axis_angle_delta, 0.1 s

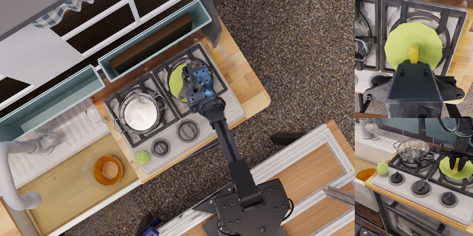R 326 -75 53, 0 1 -100, 16 -99 -1, 12. Camera 255 13 874, 4 -2 -100, -51 -86 0

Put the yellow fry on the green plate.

position: 0.9 0.4 -0.4; rotation: -0.68 0.47 0.56 0.6; gripper: 0.0
